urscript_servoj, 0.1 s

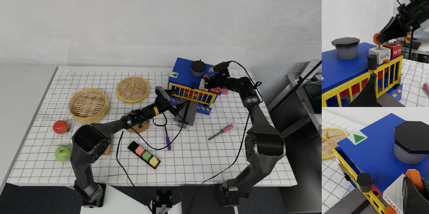R joints -4 100 -85 49 40 -62, 496 -231 261, 71 42 -57, 51 -86 0, 9. L joints -36 108 -65 34 -43 -24, 389 -87 247, 53 -85 -3, -85 -53 -2, 76. Camera -104 22 910, 55 -2 -84, 0 -100 2
servoj([-0.0770, 1.7430, -1.4783, 0.8470, 0.7010, -1.0900]) # right
rq_move(233) # right
servoj([-0.6252, 1.8796, -1.1307, 0.5930, -0.7557, -0.4119]) # left
rq_move(61) # left

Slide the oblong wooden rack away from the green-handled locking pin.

servoj([-0.0749, 1.7468, -1.4776, 0.8431, 0.7021, -1.0848]) # right
rq_move(255) # right
rq_move(60) # left
